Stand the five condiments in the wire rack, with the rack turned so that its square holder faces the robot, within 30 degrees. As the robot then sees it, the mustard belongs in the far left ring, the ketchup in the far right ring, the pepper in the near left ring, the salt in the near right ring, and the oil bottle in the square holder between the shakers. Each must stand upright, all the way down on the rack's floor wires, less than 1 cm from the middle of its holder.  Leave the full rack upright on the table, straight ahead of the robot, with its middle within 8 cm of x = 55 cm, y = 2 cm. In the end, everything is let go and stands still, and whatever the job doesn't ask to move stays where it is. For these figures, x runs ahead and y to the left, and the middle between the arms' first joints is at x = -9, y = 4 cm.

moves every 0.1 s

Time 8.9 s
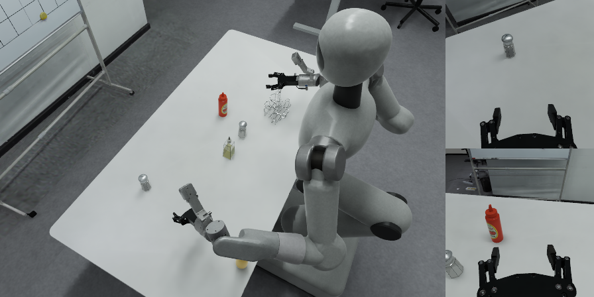C554 R551761540406525524525500597071e669740467 L463765376449560561578502563071e574744332

R508495504499490495460 L523498486
R517490507499479490460 L546495473501501500500
R522489513502476488465 L557497465
R523492512502476488484 L557498464500500500500e560468492
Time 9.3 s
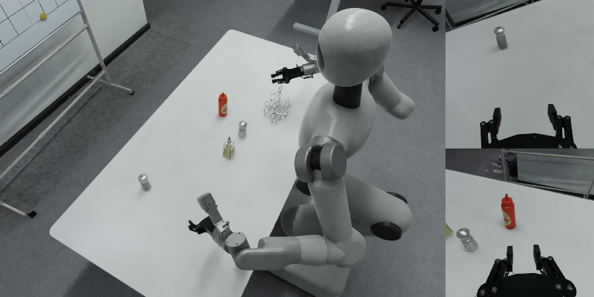C554 R557758541407536496496500600028e673734484 L480762367449558564579502562071e590740332

R523496511503476488494 L556499464e558461492
R523499510504476488500 L558503462499501498500
R522504505505476488500 L554506463
R521508502505476489500e498455551 L550509460500500499500e536468505
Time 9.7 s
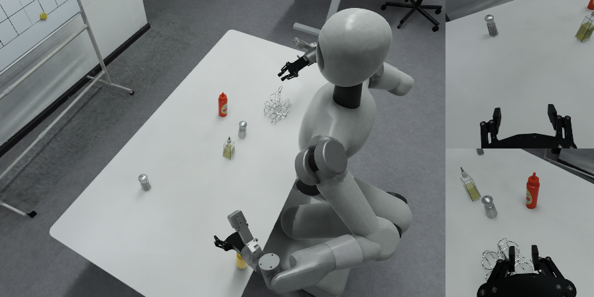C554 R566758543421551467461499592025e674722505 L502762352450557565580502560071e609728333

R517512498505477490500e496454545 L546514459501500499500e527467499
R517519492505478489500 L544521456500500498500
R511516491505483492500 L536523459501500499500
R507513492504487494500e493473521 L530523462e501469482
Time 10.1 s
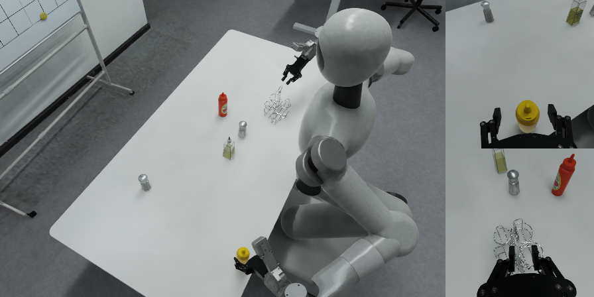C554 R572763540439562451437498578025e671710519 L518770336450555567581502559071e615718331

R504508494502492497500e496474516 L523521470501501498500e496473480
R504508496501496497500 L518519477500501497500
R502503499 L508511487
L503505495e496483489
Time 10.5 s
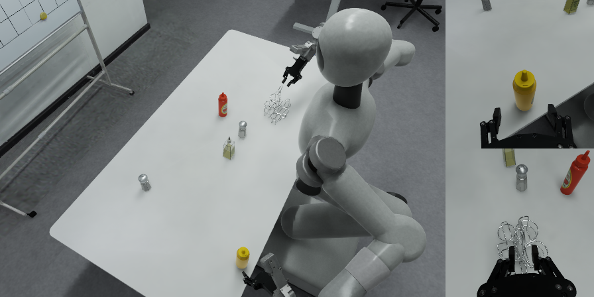C554 R573765539443565449433499574025e670704522 L523775328451556567581501559071e614712326

Re500487504 Le497483490
Re500487504 L505503499
R503503500
hold
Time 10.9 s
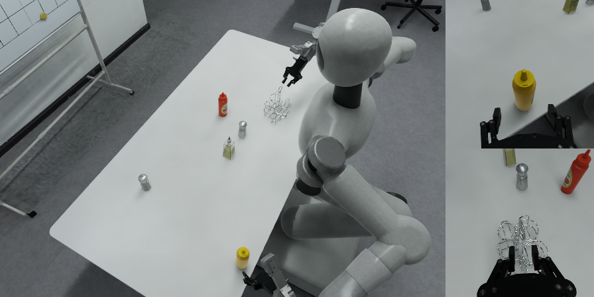C554 R573765539444565449432499574025e670701523 L524776328452556567581500558071e614708324

hold
hold
hold
hold
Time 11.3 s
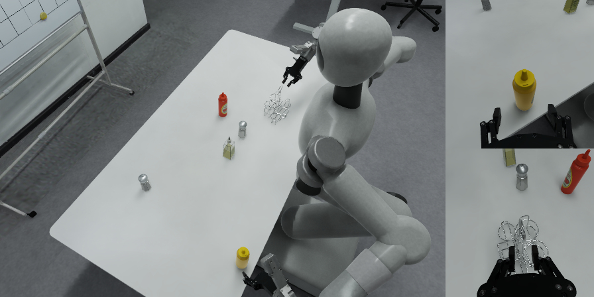C554 R573765539443565449433499574025e670701523 L524776328452556567581500558071e614708324

hold
hold
hold
R499502499e501504498
R497508495500501500500e500513496
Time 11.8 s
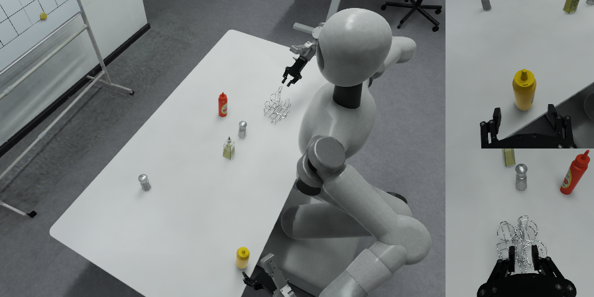C554 R573766539443565449433499574025e670702523 L524776328452556567581500558071e614708324

R492514490e499524493
R484515486e495532493
R478510485e491531495
R481504488e492522497
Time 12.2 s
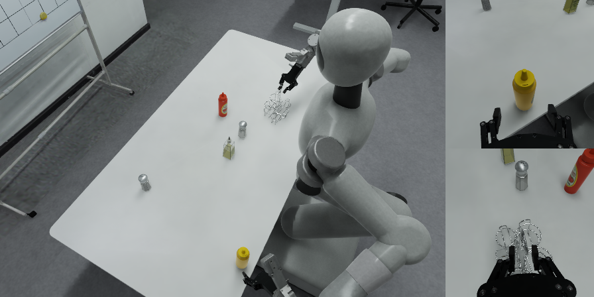C554 R568772534443565450433500575025e669712521 L524776328452556567581500558071e614708324

R490500494e495511499
R497499498
hold
R500501498
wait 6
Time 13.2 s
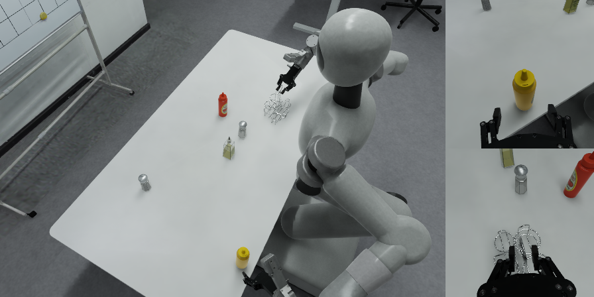C554 R566772533443565450433499574025e668714520 L524776328452556567581500558071e614708324

R500501499500499500487 L496506509
R501501498499499500487 L492513518
R500500499500499500488e500483509 L489515523e495499495
R500500500500500500494e500477511 L488515522e493498493
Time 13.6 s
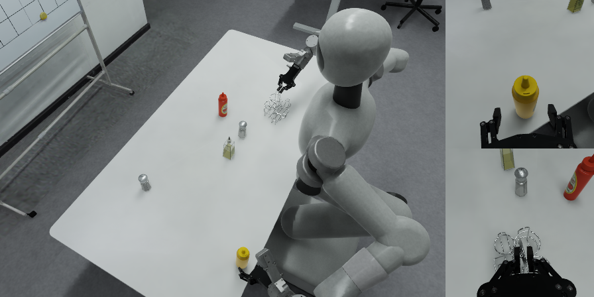C554 R565772532443564449433499574009e668712521 L520781334451556567581500559071e613709324

R504503500500499498490 L490515522
R502502500500500499494 L488515521
L490509515501501500460
Re499482508 L494504509501501500460
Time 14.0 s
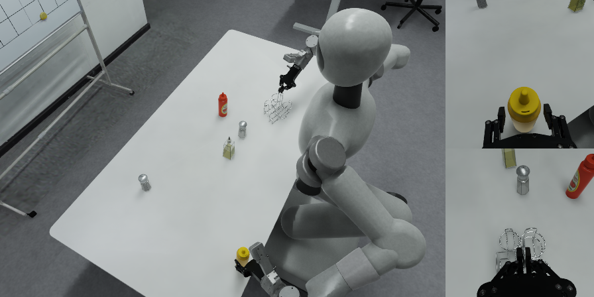C554 R566772532443564449433500574004e668708523 L517786340452556567581499558049e611711323

R495491500e497477511 L497501504500500500472e497496496
R493484498 L499501502500500500490e498494496
R474481495500499501498 L502501501500501500491
R460482493500498501498 L501501500500500500491
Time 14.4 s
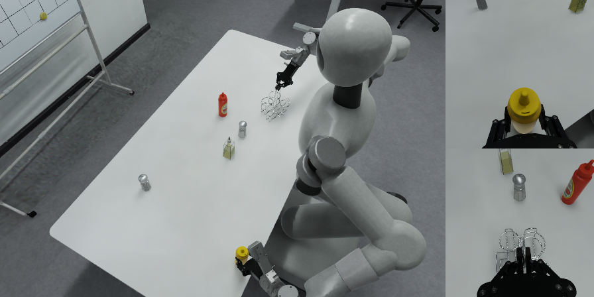C554 R559767531444564448433500574004e664700528 L516786341452556568581500558040e610709322

R453479491e464458533 L499489505500501500490
R452478491 L498476510500503500490
R456476489 L492472528500507500490
R460474488 L487475543500511500490
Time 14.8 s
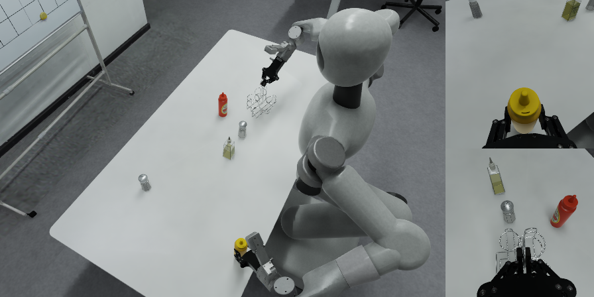C554 R541757528444564448432500574004e649683539 L514778349457556571585499553040e609707320

R461471486 L483476555500514501490
R462470484 L482477558499515501490e480509489
R463472480 L482477561500515501490e474513488
R463476476 L480476562501515502490
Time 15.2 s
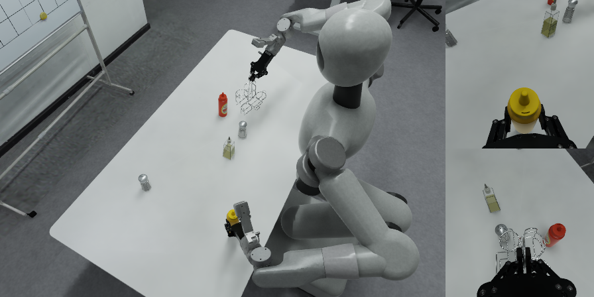C554 R526745522444565448432500573004e637672541 L507769372472557577594499535040e600709315

R462483472 L483478562501514501490
R462489469500498500498 L483478562501514501490
R462499465500496500498e459495503 L484478563500514502490
R461505463499496500498e456503502 L484479563500513502490
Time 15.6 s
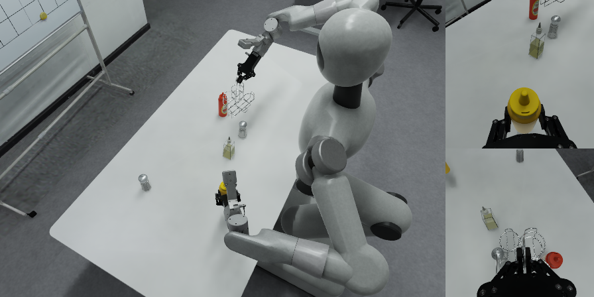C554 R511740511445565447430498571004e623667542 L500762397486557581598499518040e578711309

R464516463498494499498 L485479564501512501490
R467522466499492499498 L485480563501512501490
R470529470498490499498 L485481562500513502490
R483528476497495501498 L484483560499512502490
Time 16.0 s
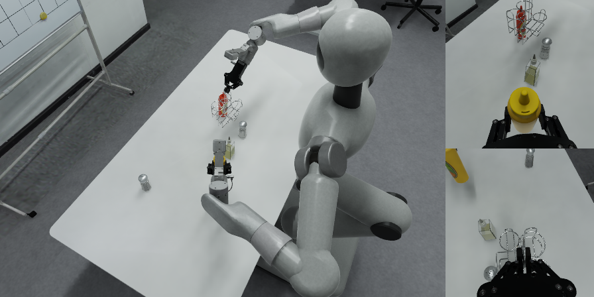C554 R499745501451566443422495562004e610679544 L495754423500555584600498501040e549707309

R493522485496500501498e494534501 L489490534499507502490
R499512489496500500498 L492496508498502502490e482491506
R497502493 L496497501e500507501
R496500493 L498497502
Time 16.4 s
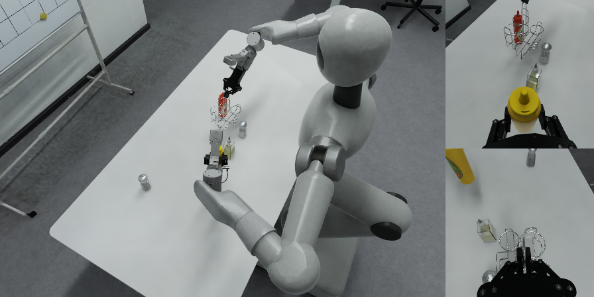C554 R499750500451565442422496562004e609686544 L493753428503556583600499497040e537700311

R497500493 L499498501
R497500493 L499498501
R498500495 L499498501
R498500497
